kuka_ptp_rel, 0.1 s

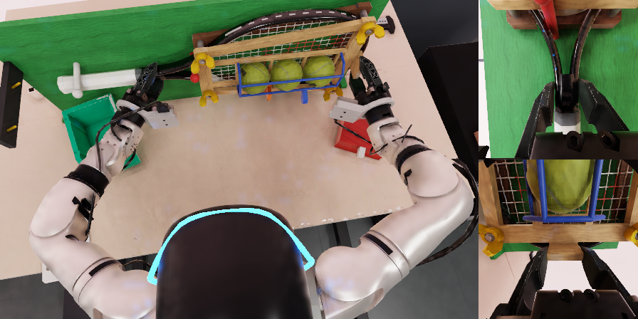R joints -76 -77 115 27 22 -15 -48, 409 -300 154, 99 14 2, -2 -1 100, 46. L joints -63 59 -71 19 10 -3 21, 442 124 159, 87 -49 1, 1 0 -100, 30. Camera 59 -4 692, 31 -4 -95, -11 -99 0

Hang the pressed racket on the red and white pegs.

R: PTP_REL {A1 0.04, A2 0.01, A3 -0.01, A4 0.05, A5 0.21, A6 -0.31, A7 0.45}
R: GRIP(70.5)
L: PTP_REL {A1 0.09, A2 -0.19, A3 -0.05, A4 0.08, A5 0.08, A6 0.22, A7 0.03}
L: GRIP(58.4)
